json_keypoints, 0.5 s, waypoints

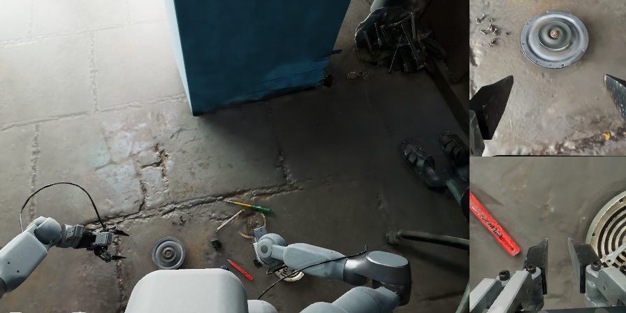R 273 -191 63, 0 0 -100, 31 -95 0, 21. L 328 333 171, 0 -69 -72, -100 0 0, 81. Camera 38 -50 1453, 46 -2 -89, -2 -100 2
{"right": {"points": [273.0, -191.1, 182.6, 266.7, -172.0, 62.6, 279.6, -210.9, 62.7]}, "left": {"points": [327.9, 415.4, 257.5, 277.5, 332.5, 170.6, 378.6, 332.7, 170.7]}}

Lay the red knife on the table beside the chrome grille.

{"right": {"points": [256.9, -103.9, 173.0, 240.3, -90.9, 53.1, 273.5, -116.3, 53.0]}, "left": {"points": [328.5, 417.3, 256.7, 277.3, 333.8, 170.9, 378.6, 333.4, 170.7]}}
